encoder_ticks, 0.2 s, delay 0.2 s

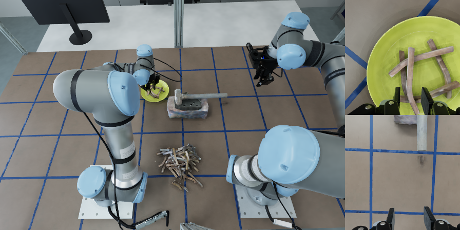R joints 73 -101 107 -97 -87 -110, 438 -351 286, 1 3 -100, 100 6 1, 42. L joints -95 -114 -103 -52 90 -45, 574 188 65, 0 -1 -100, 62 -79 1, 30. Camera -130 40 975, 49 2 -87, -1 -100 -3
2880,895,3268,945,1053,796,42,965,748,872,1460,3067,1535,30

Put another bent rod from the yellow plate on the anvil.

2880,895,3268,945,1053,796,42,968,714,863,1502,3067,1537,30
